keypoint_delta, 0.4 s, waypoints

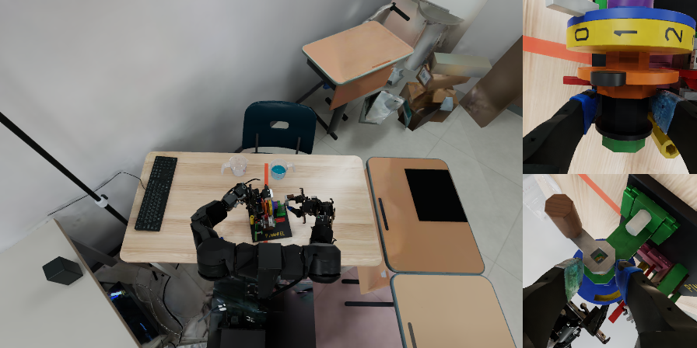R 147 1174 517, -73 56 38, 13 67 -74, 26. L 19 1176 502, 42 90 6, 17 -2 -99, 44. Camera 1268, 2 87 50, 100 -2 0

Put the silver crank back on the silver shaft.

R500500498505517483498483521 L500499501492502543507500456
